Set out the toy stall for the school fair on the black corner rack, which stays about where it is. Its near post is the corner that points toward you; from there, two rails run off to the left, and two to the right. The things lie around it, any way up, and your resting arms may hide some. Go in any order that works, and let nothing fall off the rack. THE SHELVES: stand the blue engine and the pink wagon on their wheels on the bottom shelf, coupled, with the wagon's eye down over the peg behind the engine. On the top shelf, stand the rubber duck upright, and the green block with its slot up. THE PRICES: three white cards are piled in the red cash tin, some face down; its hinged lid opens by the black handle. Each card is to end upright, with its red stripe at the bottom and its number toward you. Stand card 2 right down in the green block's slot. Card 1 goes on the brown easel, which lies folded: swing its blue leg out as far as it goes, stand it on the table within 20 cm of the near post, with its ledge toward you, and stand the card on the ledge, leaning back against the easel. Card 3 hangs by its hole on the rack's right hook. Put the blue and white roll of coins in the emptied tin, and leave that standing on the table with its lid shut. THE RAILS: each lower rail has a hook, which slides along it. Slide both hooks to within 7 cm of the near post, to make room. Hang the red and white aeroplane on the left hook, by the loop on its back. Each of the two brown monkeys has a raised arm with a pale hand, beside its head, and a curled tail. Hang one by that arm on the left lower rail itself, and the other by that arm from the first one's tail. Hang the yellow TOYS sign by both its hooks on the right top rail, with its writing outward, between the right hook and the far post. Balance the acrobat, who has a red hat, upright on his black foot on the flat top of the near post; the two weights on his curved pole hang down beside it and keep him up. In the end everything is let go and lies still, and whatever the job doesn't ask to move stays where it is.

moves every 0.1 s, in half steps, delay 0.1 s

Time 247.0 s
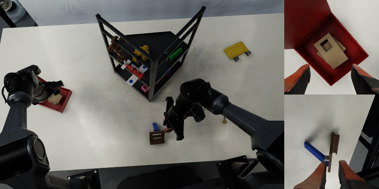C572 R525685281470591470520475405021 L408696315485598513585506552061

R507452515533474528500 L521498500520456519500
R507452515533474528500 L521498500522456518500
R504450513533474528500 L520500498522458518500
R502448514533476528500 L520502496522460518500
R502448512536476529500 L519502492524460518500
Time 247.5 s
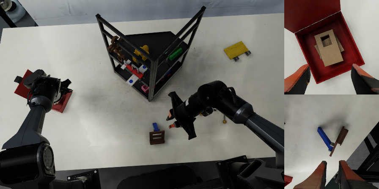C572 R528674283458589484539502408021 L412697315466593517565510575061

R501446510536476529500 L518502490524460518500
R499446511536478529500 L517502489526462517500
R498444509535478527500 L517504489526462517500
R498444509537478526500 L510504491518474511500
R498444507537478526500 L502502491510486505500
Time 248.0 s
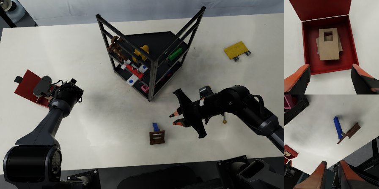C572 R529663285444583497551531420021 L416697314451584523543501590061

R498444507539478526500 L497504489
R498442507539478526500 L497504489
R497440505539478526500 L497504489
R497440505539480526500 L497504490
R494440502541480525500 L498502492
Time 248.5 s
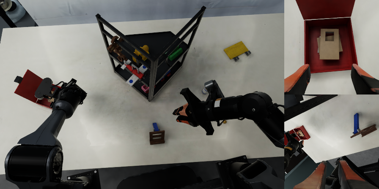C572 R529651285430572507554559440021 L416697313450584522542501591061

R494440502541480525500 L499500496
R494438502543482525500
R494438502543482525500
R494438500543482525500
R493438498542482523500
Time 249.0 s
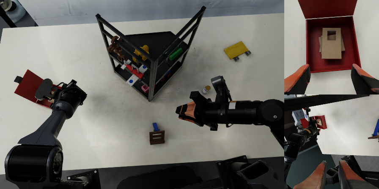C572 R529639284419556514550580467021 L416698313450584522542502591061

R494438495542482523500
R493438492542482523500
R493438490542482523500
R492438488542482523500
R495458491528488517500
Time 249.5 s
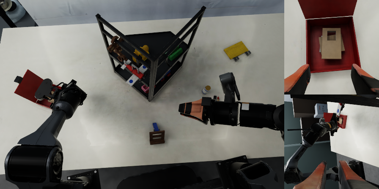C572 R528627283410539517539592498021 L416698313450584522542501591061

R495462491525490515500
R496464493525492515500
R496462493525490515500
R496472495519494513500
R496476495516494510500
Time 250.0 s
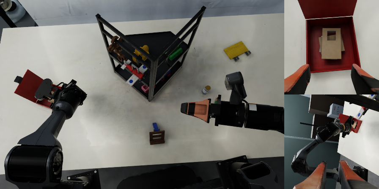C572 R528620282406528518531594515021 L416698313450584522542501591061

R496478495516494510500
R496476495516494510500
R499476496516496510500
R499476496516496510500
R498476494516496510500
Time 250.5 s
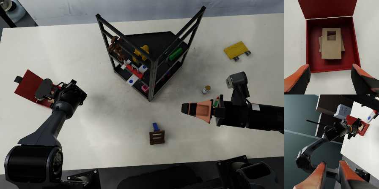C572 R527616281404522517526593525021 L416698313450584522542501591061

R497482497511496507500
R498490499506498507500
R500494500
R500496500
R498496501
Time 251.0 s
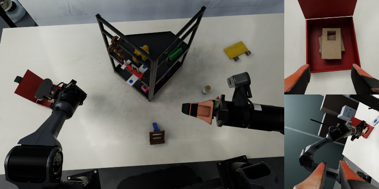C572 R527615281403520516524593529021 L416698313450584522542501591061

R498496501
hold
hold
hold
hold
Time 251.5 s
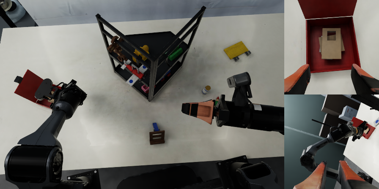C572 R527614281403518516522593530021 L416698313450584522542501591061

hold
L489518505
L481532512
L485534513
L483538511
L484538511
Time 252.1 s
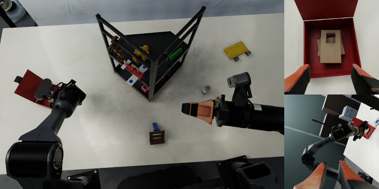C572 R527614281403518516522593530021 L414701314449583522542501591061

L484536509
L488534508
L492526507
L491524505
L491522505
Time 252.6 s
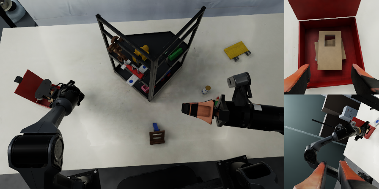C572 R527614281403518516522593530021 L411705316449583523542501591061

L491524505
L491526505
L493522504
L495518504
L499512502
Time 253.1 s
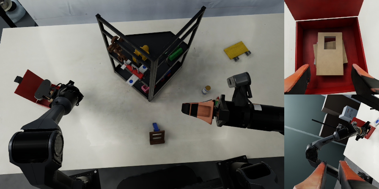C572 R527614281403518516522593530021 L410708316449583523542501591061

L499510502
L499510502
L499510502
L501508502
L501504502
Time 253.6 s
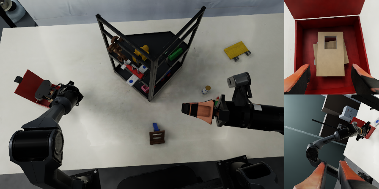C572 R527614281403518516522593530021 L410709316450584522542501591061

hold
hold
hold
hold
L501500502501500502472
L501500502501500502472
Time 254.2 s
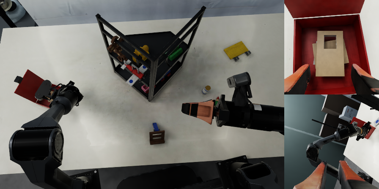C572 R527614281403518516522593530021 L409709316450584522542501591049

L500500500501500502485
L500498500498500501494
L499500498498500501494
L499500498498500501494
L499500498498498501504
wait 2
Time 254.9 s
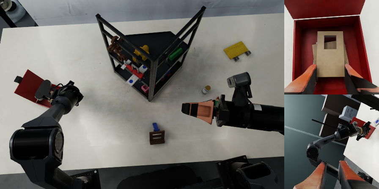C572 R527614281403518516522593530021 L409709316449583522541501591039

hold
hold
hold
hold
R500500500500500500517 L500482500
